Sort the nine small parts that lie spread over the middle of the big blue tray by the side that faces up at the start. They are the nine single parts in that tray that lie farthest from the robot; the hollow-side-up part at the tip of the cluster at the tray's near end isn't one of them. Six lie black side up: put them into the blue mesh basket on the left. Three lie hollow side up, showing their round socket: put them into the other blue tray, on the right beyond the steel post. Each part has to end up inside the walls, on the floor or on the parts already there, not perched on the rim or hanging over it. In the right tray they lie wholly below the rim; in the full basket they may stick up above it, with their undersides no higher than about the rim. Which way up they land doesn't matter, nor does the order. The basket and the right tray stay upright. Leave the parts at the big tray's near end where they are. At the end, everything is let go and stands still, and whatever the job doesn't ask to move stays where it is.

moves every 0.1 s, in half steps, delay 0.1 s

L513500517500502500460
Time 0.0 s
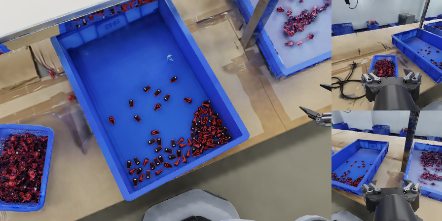C575 R598723320445561557572500569090e647689189 L392718238500558581600500500090e449687108

L528500533500504500460
L559502567500510500460e462470506
L578504588502514500477e439458513
L595514597500522500488
L597516601500524500500
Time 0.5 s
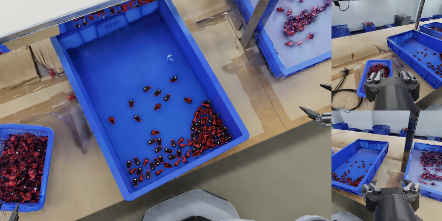C575 R598723320445561557572500569090e647689189 L401718249503558582600500495041e442683109

L597518603500526500500e389464559
L597522603500526498500e382450574
L595536597498524498500
L593536597500524500500
L588538594500520500500
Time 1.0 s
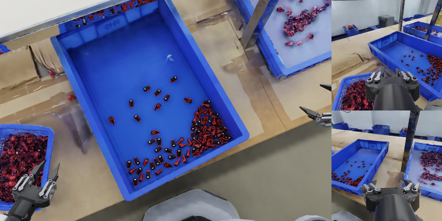C575 R598723320445561557572500569090e647689189 L427724278522557579596500473037e413675129

L580542592500516500500
L576548584494508500500
L570554579490498502500
L569558573484492503500
L567566567480486505500
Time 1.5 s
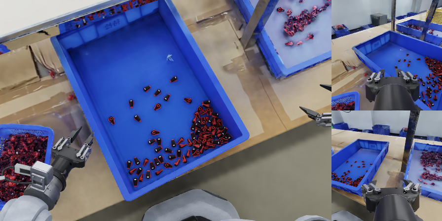C575 R598723320445561557572500569090e647689189 L446735301526560576595499468037e392665165

L567572571478482507500
L569578571474482505500
L565588571474480505500
L557596571476478507500
L547600558478482505500
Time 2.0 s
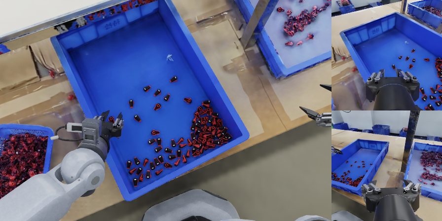C575 R598723320445561557572500569090e647689189 L462755318510577563599499487037e392662214

L538592550484486505500e557548613
L518570535490490504500
L515552521494494502500
L501526512
L504510502
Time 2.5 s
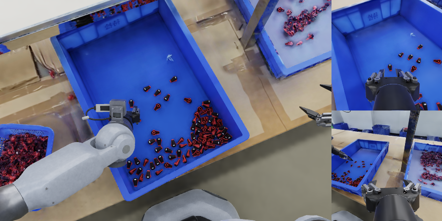C575 R598723320445561557572500569090e647689189 L469773327502584555600501496037e402670237

hold
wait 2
L500516510
L499532518498498498500
L499538522
L497538520e519498525
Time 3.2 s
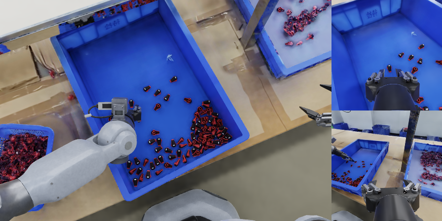C575 R598723320445561557572500569090e647689189 L469776329502584555600500496037e404672240

L497528516e519490525
L495518512
L496506510502500502462
L498504504502500500462
L500504500500500500474e506486508
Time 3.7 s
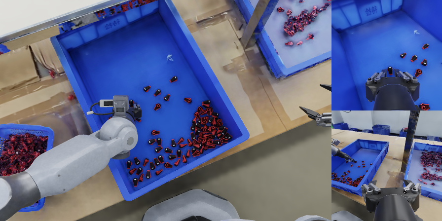C575 R598723320445561557572500569090e647689189 L469782333501584554600500497026e407672244

L498502500500500500486e506486508
L498502498498502502486
L498502498498502500486
hold
hold
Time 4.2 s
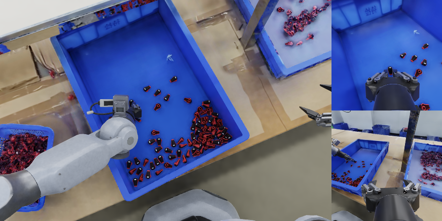C575 R598723320445561557572500569090e647689189 L469782333502584554600500496014e408670245

hold
hold
hold
hold
R484500497500496498460 L492482496
